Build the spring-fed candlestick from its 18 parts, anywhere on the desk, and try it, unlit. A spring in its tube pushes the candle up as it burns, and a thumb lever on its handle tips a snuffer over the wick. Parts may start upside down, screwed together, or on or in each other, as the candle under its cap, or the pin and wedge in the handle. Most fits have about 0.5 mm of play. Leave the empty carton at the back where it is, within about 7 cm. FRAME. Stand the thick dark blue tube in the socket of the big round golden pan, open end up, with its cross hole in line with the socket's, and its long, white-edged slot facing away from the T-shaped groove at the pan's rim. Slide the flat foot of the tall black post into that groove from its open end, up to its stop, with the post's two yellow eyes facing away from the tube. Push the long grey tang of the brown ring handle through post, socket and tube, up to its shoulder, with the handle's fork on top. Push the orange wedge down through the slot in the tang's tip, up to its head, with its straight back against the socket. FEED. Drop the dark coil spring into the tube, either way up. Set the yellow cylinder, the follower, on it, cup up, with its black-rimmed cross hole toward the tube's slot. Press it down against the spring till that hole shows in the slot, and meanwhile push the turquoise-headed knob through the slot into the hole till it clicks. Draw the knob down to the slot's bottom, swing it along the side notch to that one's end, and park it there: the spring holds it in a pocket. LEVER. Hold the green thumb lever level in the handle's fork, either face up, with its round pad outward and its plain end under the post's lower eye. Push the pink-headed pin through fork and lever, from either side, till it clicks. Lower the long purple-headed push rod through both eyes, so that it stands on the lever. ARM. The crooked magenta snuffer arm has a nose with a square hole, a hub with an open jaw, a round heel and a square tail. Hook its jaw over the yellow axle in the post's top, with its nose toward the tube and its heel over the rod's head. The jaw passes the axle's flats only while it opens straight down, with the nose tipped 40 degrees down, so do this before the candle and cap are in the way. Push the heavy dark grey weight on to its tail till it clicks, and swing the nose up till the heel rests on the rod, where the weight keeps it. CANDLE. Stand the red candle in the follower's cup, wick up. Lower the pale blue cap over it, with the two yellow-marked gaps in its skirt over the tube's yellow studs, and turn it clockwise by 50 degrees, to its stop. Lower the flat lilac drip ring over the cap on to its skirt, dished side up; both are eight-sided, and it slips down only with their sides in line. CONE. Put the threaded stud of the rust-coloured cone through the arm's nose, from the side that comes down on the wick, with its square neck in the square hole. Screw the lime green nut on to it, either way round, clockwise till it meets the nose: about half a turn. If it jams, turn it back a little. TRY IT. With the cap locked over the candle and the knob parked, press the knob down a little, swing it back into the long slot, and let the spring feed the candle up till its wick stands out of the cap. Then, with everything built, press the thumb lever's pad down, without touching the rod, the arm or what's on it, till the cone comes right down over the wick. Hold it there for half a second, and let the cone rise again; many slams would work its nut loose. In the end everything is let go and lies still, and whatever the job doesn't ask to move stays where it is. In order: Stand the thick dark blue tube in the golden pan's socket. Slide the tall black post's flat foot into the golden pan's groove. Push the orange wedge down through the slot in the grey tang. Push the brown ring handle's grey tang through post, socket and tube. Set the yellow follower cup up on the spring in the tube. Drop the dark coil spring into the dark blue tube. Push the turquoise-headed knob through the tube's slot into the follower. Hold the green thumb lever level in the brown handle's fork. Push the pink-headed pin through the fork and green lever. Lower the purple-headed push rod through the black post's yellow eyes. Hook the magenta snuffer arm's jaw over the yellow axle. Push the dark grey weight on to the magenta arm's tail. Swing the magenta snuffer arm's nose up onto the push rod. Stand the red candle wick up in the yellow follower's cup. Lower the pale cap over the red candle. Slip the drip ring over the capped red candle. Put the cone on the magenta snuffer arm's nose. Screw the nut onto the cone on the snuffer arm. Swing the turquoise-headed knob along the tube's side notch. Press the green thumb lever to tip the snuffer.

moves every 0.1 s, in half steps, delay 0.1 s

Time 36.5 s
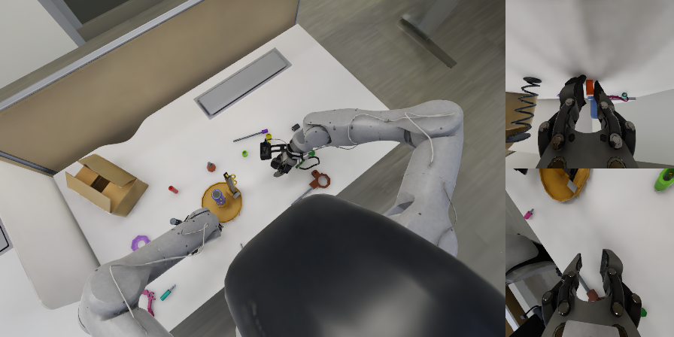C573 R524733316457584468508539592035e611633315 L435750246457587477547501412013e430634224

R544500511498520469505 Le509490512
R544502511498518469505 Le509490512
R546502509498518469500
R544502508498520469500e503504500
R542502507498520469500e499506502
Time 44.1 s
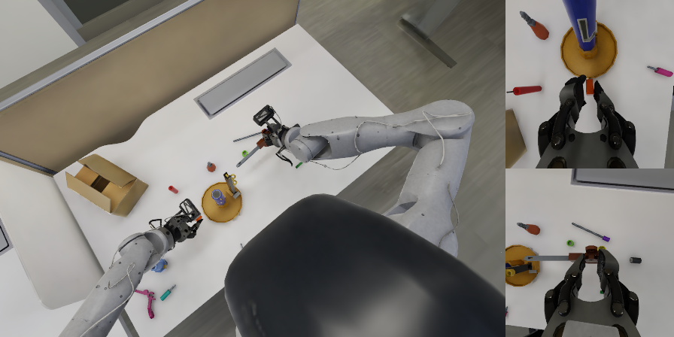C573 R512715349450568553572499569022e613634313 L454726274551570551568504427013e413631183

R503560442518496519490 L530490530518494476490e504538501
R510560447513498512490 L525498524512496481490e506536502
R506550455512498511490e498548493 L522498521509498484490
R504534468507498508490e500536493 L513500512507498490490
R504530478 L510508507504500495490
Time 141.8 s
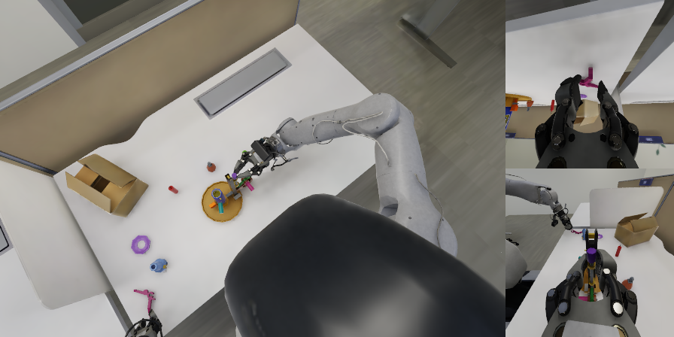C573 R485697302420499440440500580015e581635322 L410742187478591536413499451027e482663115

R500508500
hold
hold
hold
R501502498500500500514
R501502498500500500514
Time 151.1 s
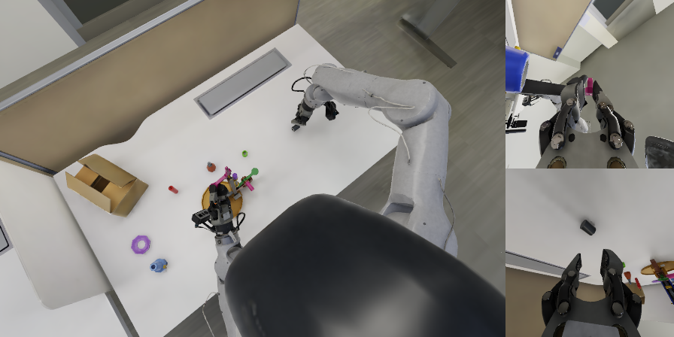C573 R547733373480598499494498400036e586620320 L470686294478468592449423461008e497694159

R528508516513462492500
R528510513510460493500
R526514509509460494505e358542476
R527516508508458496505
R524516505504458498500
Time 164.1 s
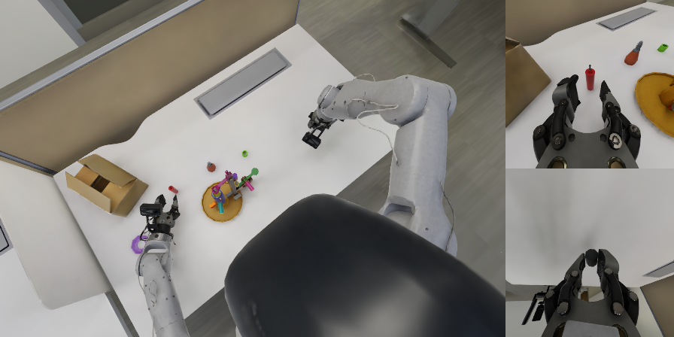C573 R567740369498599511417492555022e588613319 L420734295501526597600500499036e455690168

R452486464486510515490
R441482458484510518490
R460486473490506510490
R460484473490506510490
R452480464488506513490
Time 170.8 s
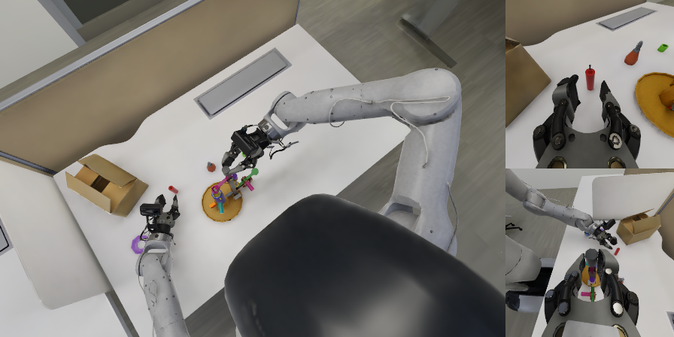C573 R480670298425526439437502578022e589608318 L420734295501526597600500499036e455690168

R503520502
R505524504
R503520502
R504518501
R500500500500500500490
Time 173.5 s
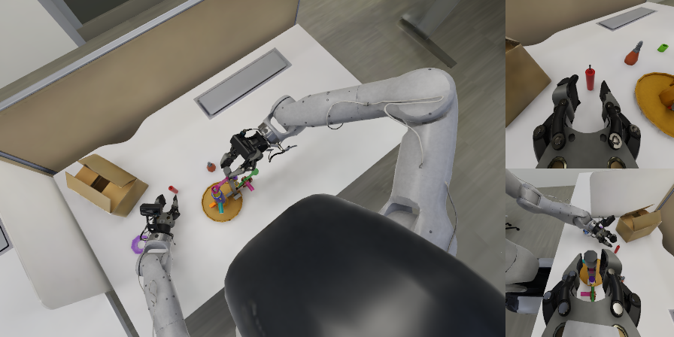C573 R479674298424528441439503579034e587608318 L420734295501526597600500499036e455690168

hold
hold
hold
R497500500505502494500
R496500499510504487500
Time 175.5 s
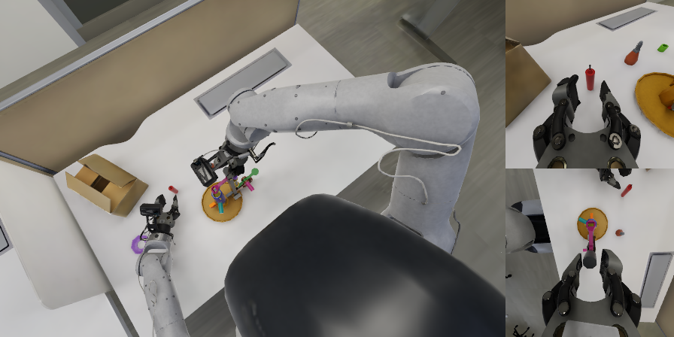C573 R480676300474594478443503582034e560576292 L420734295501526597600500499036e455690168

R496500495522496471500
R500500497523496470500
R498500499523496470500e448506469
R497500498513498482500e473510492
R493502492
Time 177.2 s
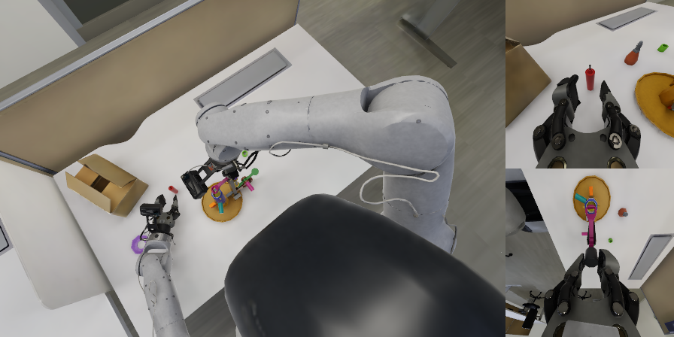C573 R481676300494600494442501582024e552575287 L420734295501526597600500499036e455690168

R500500500500498500484
hold
hold
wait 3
R506502505492500511490 L501506526
R510502507484500521490 L502512547
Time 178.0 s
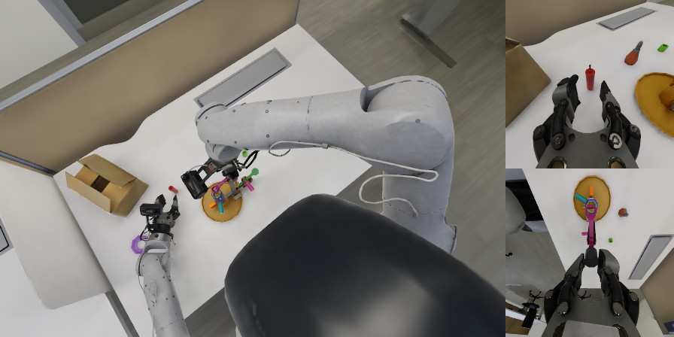C573 R481676300491599492441501581024e555576290 L420735296501527596600500499036e455691170

R514500508484502518490 L503508550
R517502508482502521490 L500504530
R517504510478502529490e585536567 L499502514
R520506513474502531490e595550574 L501502506502500501470
R516506509472502531490 L500500503502500501470
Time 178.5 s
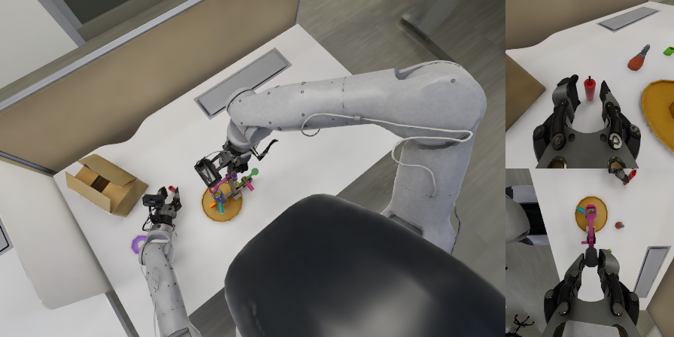C573 R484677303469592476440501580024e571581301 L421736303501526597600500499025e454691177

R516508509474502528490 L499500502500500500482
R514508508479504524490 L499500502499500502488
R512506507483504520490 L500500500500500500488
R511506506484502518490e551552529 L500500500500500500488
R510508507484500518490e550558527
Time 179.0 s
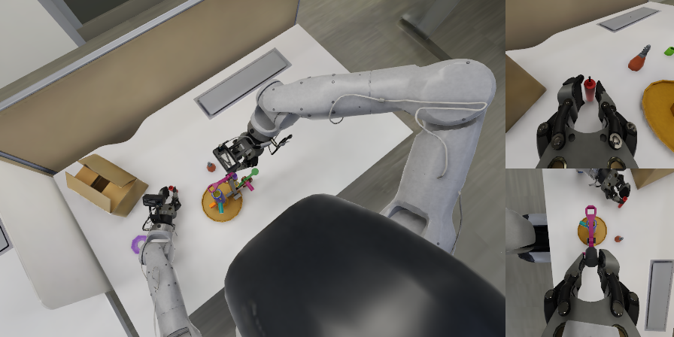C573 R487678304451579462441502580024e586593311 L421736303501526597600501499019e454691177

R509508504482500521490
R505504504489502514490
R502502504496504505490
hold
hold
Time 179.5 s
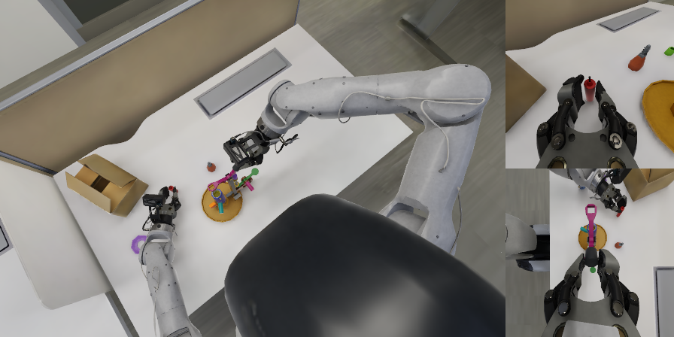C573 R488679305444570457441502581024e594602315 L421736303501526597600501499019e454691177

hold
R505504504490500513490
R508510506481500526490
R513518510474502528490
R513518510473502530490
R512520511474502531490
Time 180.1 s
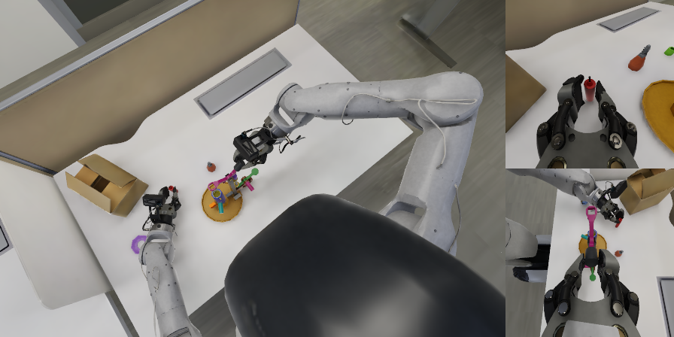C573 R490681306432551447439502579024e599613317 L421736303501526597600501499019e454691177

R510520510476502529490
R508522509474502528490
R508522506474502528490
R506524505476502529490
R504524505476502529490
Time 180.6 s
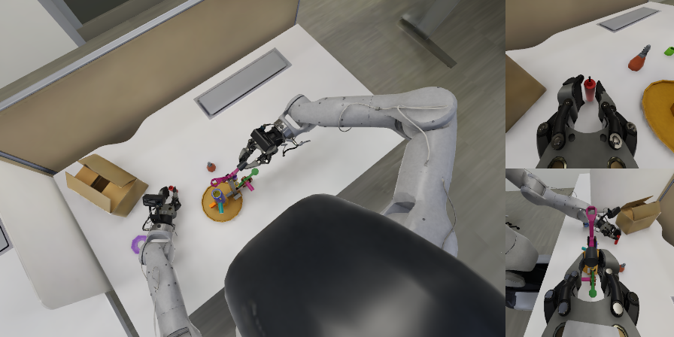C573 R492685307422518440439502579024e600628319 L421736303501526597600501499019e454691177

R502524504476500529490
R500524500476500529490
R498518499485500516490
R498516496488500513490
R498512499486500519490
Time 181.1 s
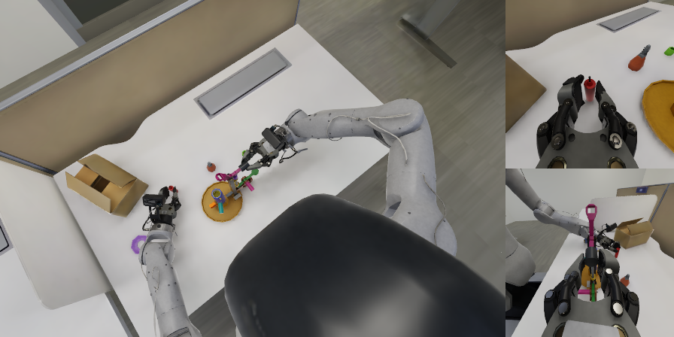C573 R492688308421491439439502579024e594641319 L421736303501526597600501499019e454691177

R500518497484500518490
R495518496484500518490
R495516496486498519490
R496518495486498519490
R495512496492500511490e487542488
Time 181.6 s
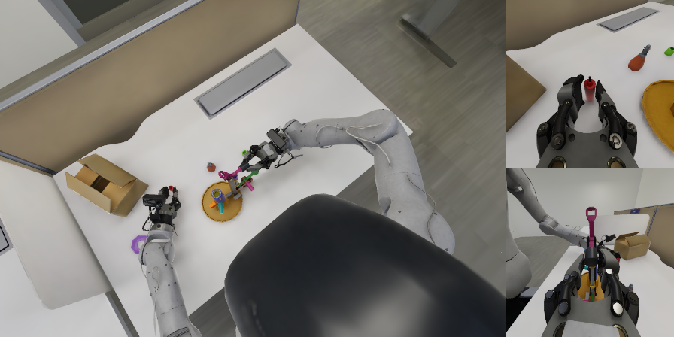C573 R492691308425469441438501579024e587651318 L421736303501526597600501499019e454691177

R497508498
hold
hold
hold
R498500499498500499520
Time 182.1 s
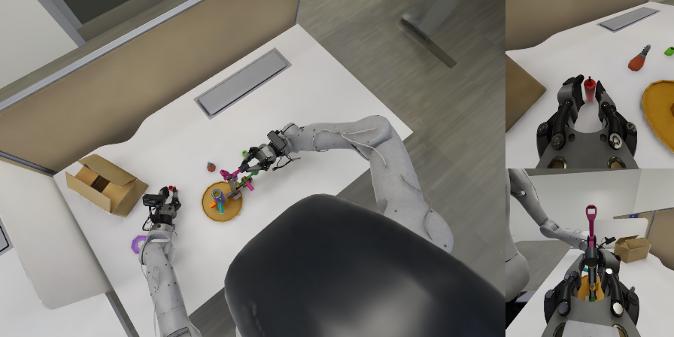C573 R492692308425467442439502579024e586655317 L421736303501526597600501499019e454691177

R498500499498500499520
R500500500500500500516
hold
hold
hold
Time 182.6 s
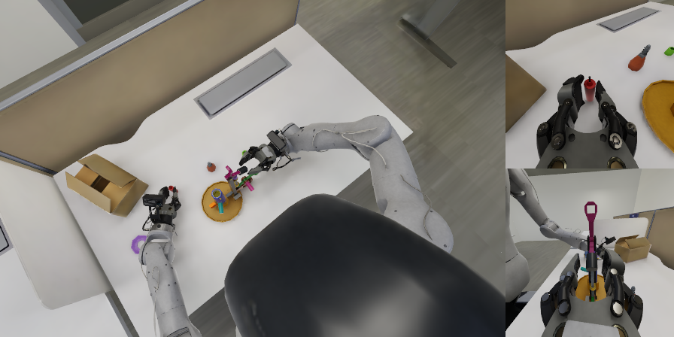C573 R492692308425467443439502579042e587654317 L421736303501526597600501499019e454691176

hold
R503470500 L502460497
R506438499501502498500 L505418494500504500490
R519448504503508500500 L513406490503508502490
R531478506506512499500e569484492 L522422487503510502490
R534500501506514495500e568494486 L529434484503512502490
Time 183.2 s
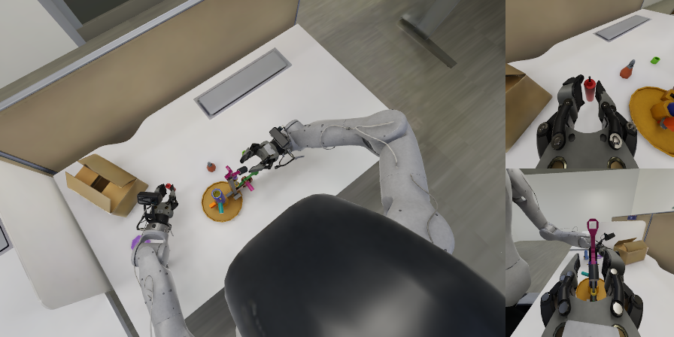C573 R494685307422470445442501581042e594649317 L424721302506526596600501494019e453690171

R523498502504510498500 L514458491503506502490
R523514500502512497500 L522464491502506501490
R525532494505518494500 L540458487500510500490
R533542490504520491500 L547442488503512500490
R525528494502514494500 L532462491502508501490
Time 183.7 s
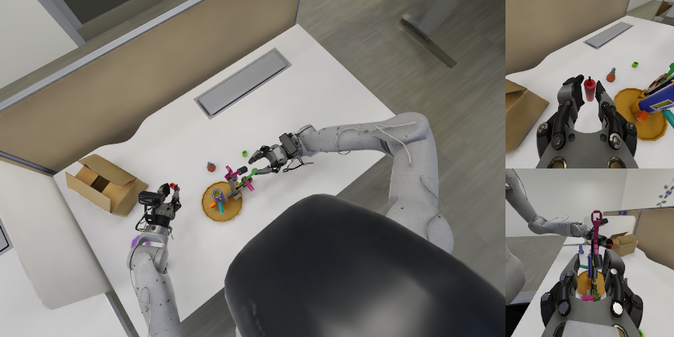C573 R500690306414476454453499588042e605649315 L432709299514524596599501485019e453689166

R516534489503514492500 L537468490500508500490
R509546484504518491500 L550464487500512500490
R511554478501518488500 L558454489502514501490e512504487
R509536484499512492500e521512486 L539472492500508500490e512504494
R504538481502512491500e518516486 L542472491501506498490
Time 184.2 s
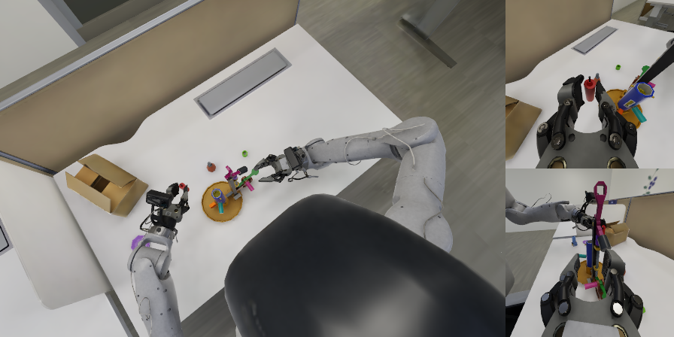C573 R503700303408484466465500594042e611650312 L444700297523524594597501476019e454689162

R500550480503516490500 L553470490500510500490
R502560471500518487500 L564462488500512500490
R501540478499512492500 L544476491500508500490
R501516486 L543478492500508500490
R500504497 L549480492499508502490
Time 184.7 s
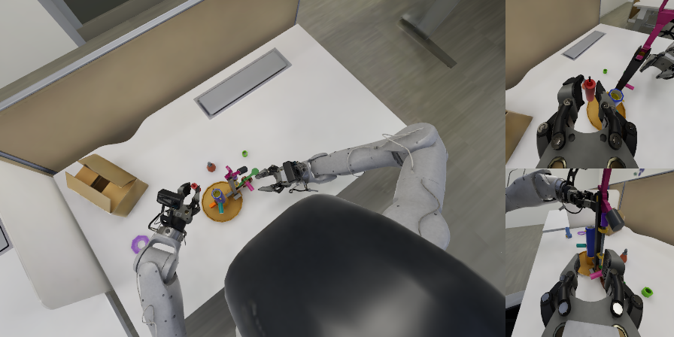C573 R503710299403491476476500597042e613653310 L456694294530525592595501469019e455689161

L550476493500508500490
L540484493500506500490
L532486494500504500490
L520492497
L515500496500502500490
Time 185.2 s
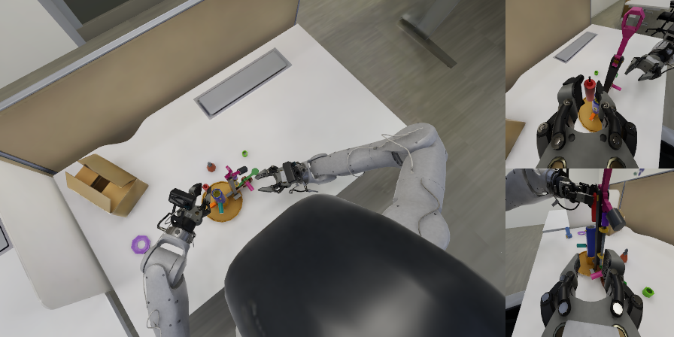C573 R502710299403491476476500597042e613653310 L465690293534525590593501464019e456689160

L515506496
L517506498500504500490
L516504499
L514504498
L514504498498502499490
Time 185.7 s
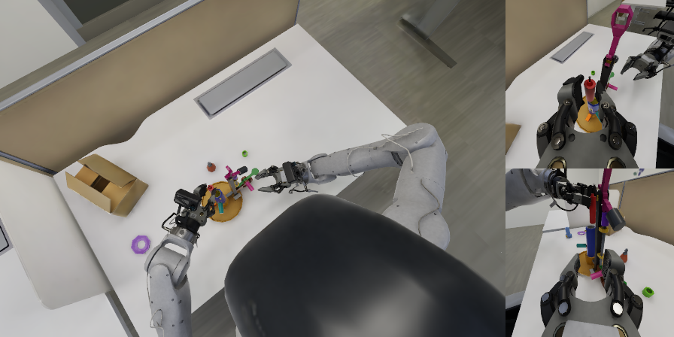C573 R502710299403491476476500597042e613653310 L468691292536526590593502462019e457690159

L514504498
L507502500
hold
hold
hold
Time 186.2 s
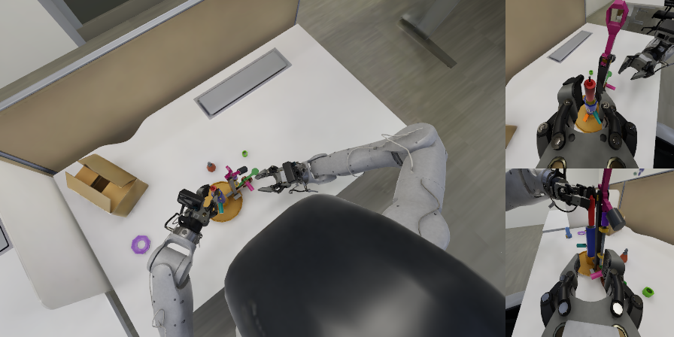C573 R502710299403491476476500597042e613653310 L470692292537526589592501461019e457690159

L501496498503500500490
L501496496504500498490
L501504496
L498512499
L497516500
L498518499
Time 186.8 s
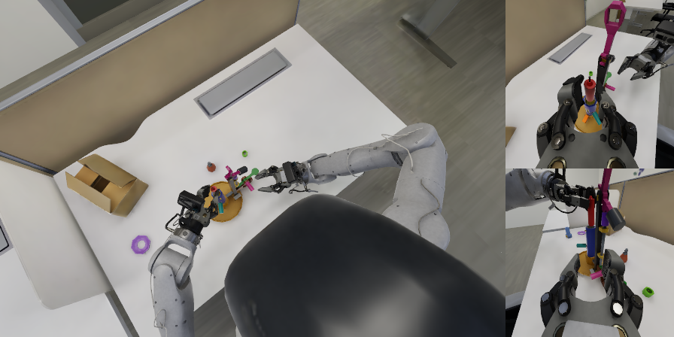C573 R502710299403491476476500597042e613653310 L470693292537524590592501461019e458690158

L501518498
L501518498
L500516500
L500518500
L500518500
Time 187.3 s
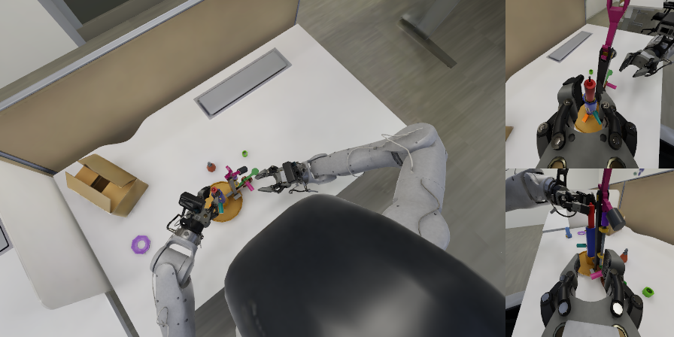C573 R502710299403491476476500597042e613653310 L470696292537524590592501461019e459690158

L501518498
L500516500
L500518500
L500518500
L501516498
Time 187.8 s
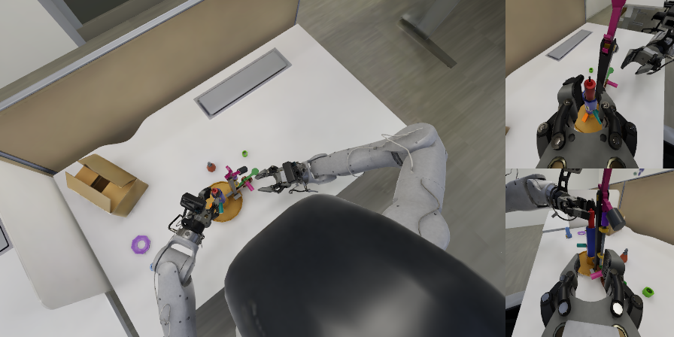C573 R502710299403491476476500597042e613653310 L470700292537524590592501461019e459690158

L501510498
L500504500
hold
hold
hold
L500502500500500500514
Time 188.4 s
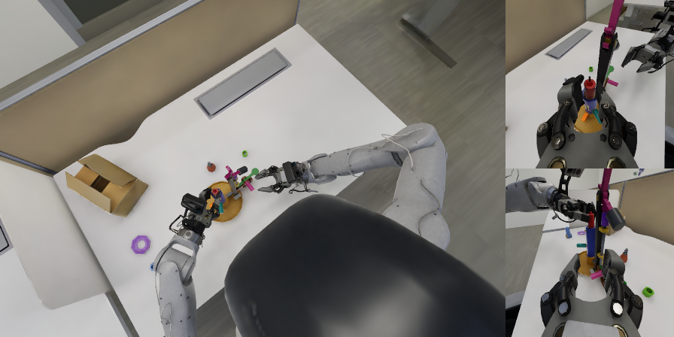C573 R502710299403491476476500597042e613653310 L470701292537524590592501461019e459690158

L500500500500500500514
L500500500500500500511
hold
hold
hold
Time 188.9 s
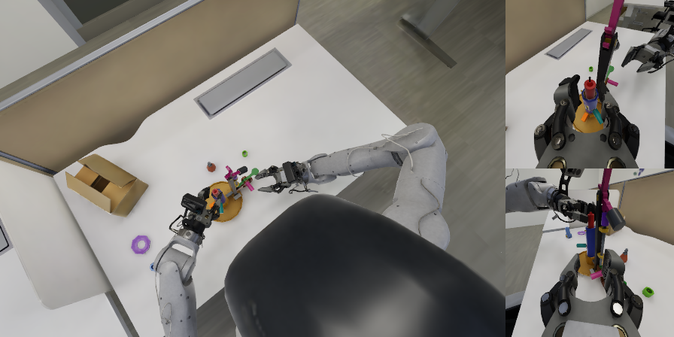C573 R502710299403491476476500597042e613653310 L470701292537524590592501461031e459690156

hold
L488492473
L477482448497500500500
L475486451
L473488462487496500500
L466490465476492499500
L460496473470490503506
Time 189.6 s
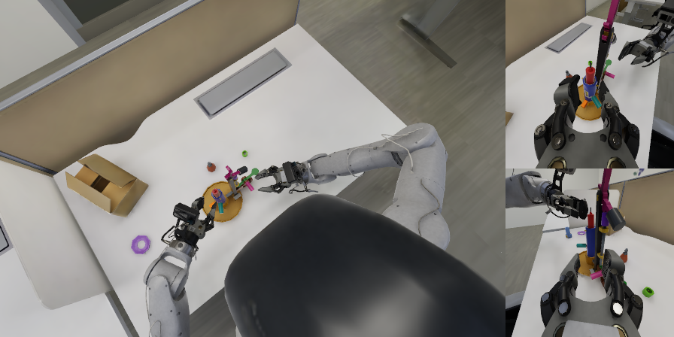C573 R502710299403491476476500597042e613653310 L464698281536533588593496464031e456686150

L461510478468488503506
L457518478468488503506
L454524475468486503500
L449530471466484505500
L447530467466484505500
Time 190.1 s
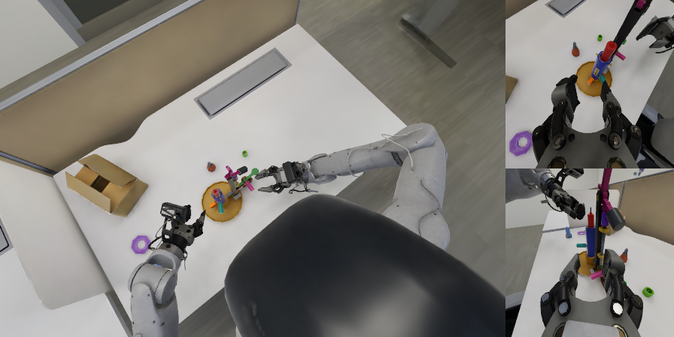C573 R502710299403491476476500597042e613653310 L453705274525560576597488478039e450682150

L445530463469484504500
L445530463470482503500e488494506
L462520477480488503500e495500506
L462516477482488501505
L452526464474482501505
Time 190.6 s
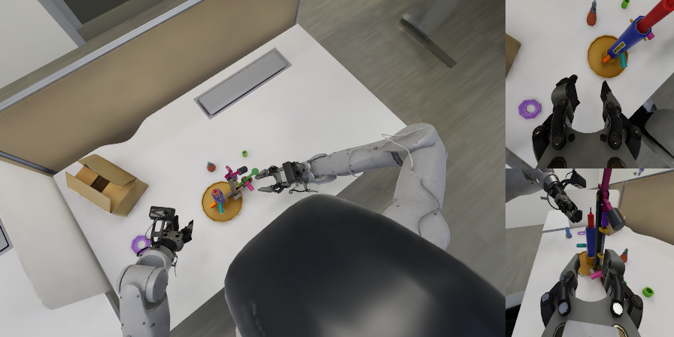C573 R502710299403491476476500597042e613653310 L443713266515577562599486494041e445680151

L460518473483486502500
L463516472483486502500
L453524459474480501500e464468495
L462516471482486501500e459464494
L461516466480486503500
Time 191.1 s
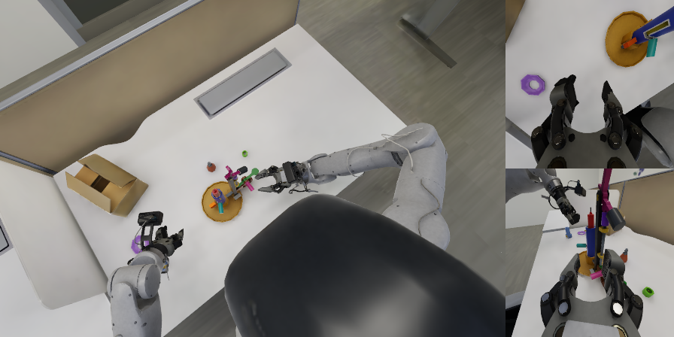C573 R502710299403491476476500597042e613653310 L432718258506587549599487511044e441676151

L455520456474480501500
L466512469483486502500e470468497
L466510469484484501500e465460494
L457516450474478501500
L454516445473472500505
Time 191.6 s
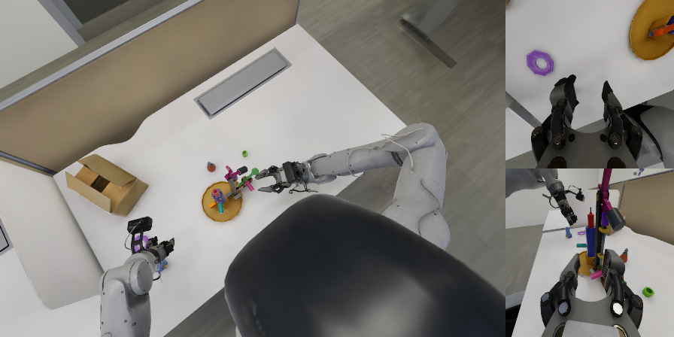C573 R502710299403491476476500597042e613653310 L423722248500595531595491529044e434669150

L460512447474472498505e472464501
L463510447474472498505e467458500
L465508451476474499500
L480504470487482498500
L484504475487482498500e482472501
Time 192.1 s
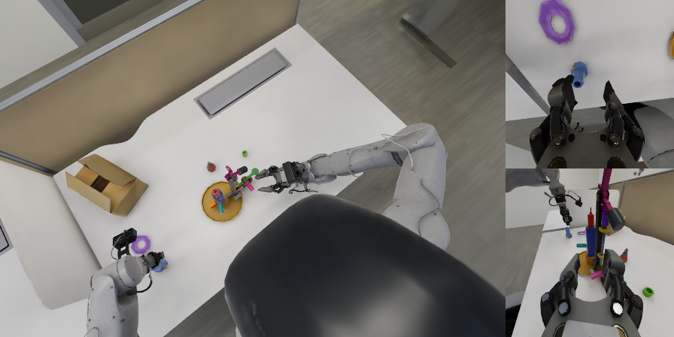C573 R502710299403491476476500597042e613653310 L416725236498599511586496551050e428663151

L484506471485480496500e478466503
L483506472486484499500
L490512483491490498500
L494514491496494499500
L496514495e487478500
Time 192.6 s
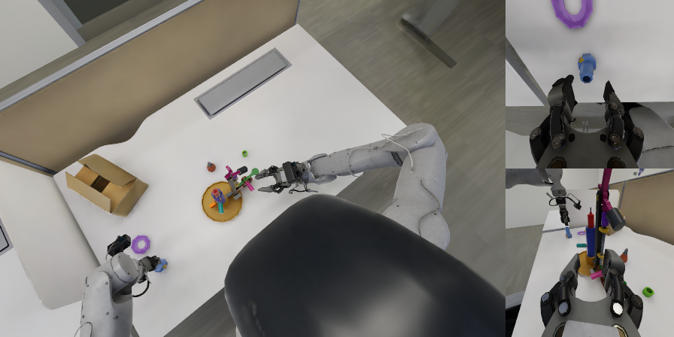C573 R502710299403491476476500597042e613653310 L413728231499600502579500561050e426659152

L498514496497496500500e484472501
L492512491496496502500
L495514494497496500500
L496512495
L498506499e490482503
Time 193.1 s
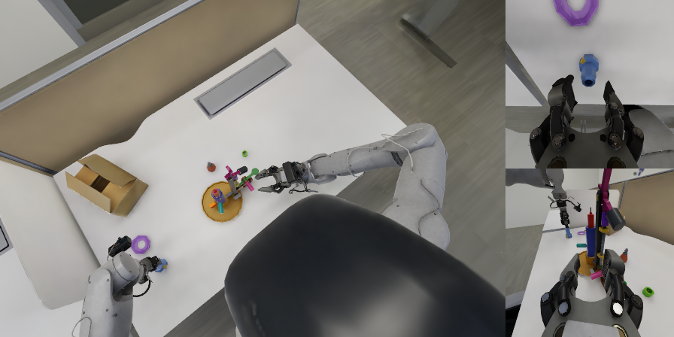C573 R502710299403491476476500597042e613653310 L413731230499600500577500563050e424656152

Le490482500
L492498497
L494498498
L497498498
hold
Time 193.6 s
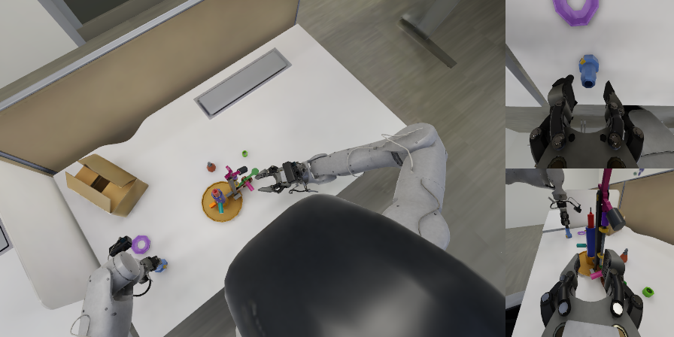C573 R502710299403491476476500597042e613653310 L413731230499600500577500563050e423655153

hold
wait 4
L500514500
L500526500
L502530497498498499500
L502526497e495494506
